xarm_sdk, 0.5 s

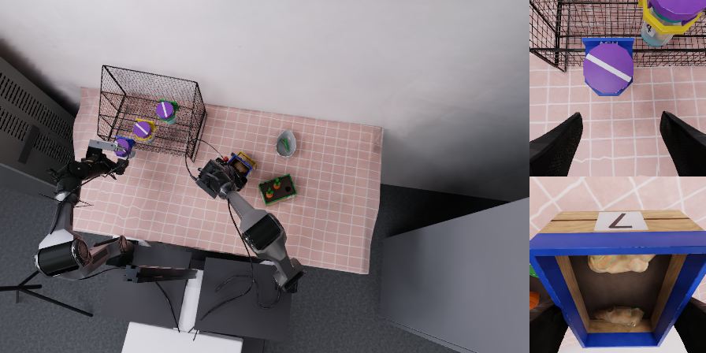R 321 -54 113, 32 -17 -93, 50 87 2, 84. L 294 361 165, 49 -3 -87, -6 -100 0, 75. Camera -6 -209 1212, 29 4 -96, 14 -99 1
right.set_servo_cartesian([320.6, -53.7, 112.6, 179.0, 21.3, 149.6])
right.set_gripper_position(715)
left.set_servo_cartesian([294.3, 360.8, 164.6, 179.9, -29.7, -3.5])
left.set_gripper_position(640)

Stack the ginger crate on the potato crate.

right.set_servo_cartesian([365.6, -56.5, 103.6, 182.8, 18.9, 151.1])
right.set_gripper_position(362)
left.set_servo_cartesian([294.2, 360.6, 164.6, 179.9, -29.7, -3.5])
left.set_gripper_position(644)
